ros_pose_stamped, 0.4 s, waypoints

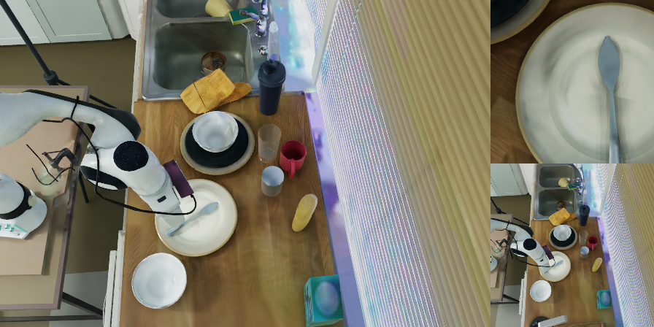R 537 -127 163, 7 7 -100, 48 -88 -3, 41. Camera 715 -569 1207, 4 47 -88, 100 -8 0
pose: {position: {x: 0.5368, y: -0.1268, z: 0.1626}, orientation: {x: -0.968, y: -0.245, z: -0.041, w: 0.024}}
gripper: {position: 0.0410}

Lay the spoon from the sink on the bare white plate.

finished: true
